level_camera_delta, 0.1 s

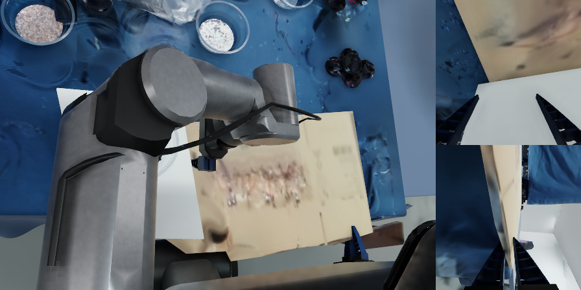R 642 820 -58, 12 22 97, 3 -98 21, 13. L 180 754 158, -23 97 0, 0 0 -100, 101. Camera 834, 30 94 18, 95 -31 0

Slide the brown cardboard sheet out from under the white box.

R514501499497501500487 L500500500500500500500
